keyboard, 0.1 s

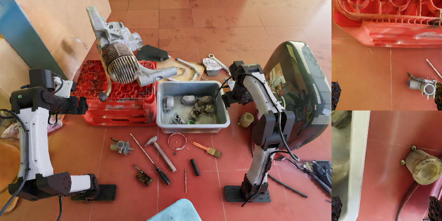R 336 764 523, 13 99 4, 97 -13 19, 83. L -379 621 421, 3 88 48, 100 -3 -2, 94. Camera 937, -1 84 54, 100 1 0

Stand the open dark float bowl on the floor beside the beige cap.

R> a27 f1 w2 i2 e7 j2 x3
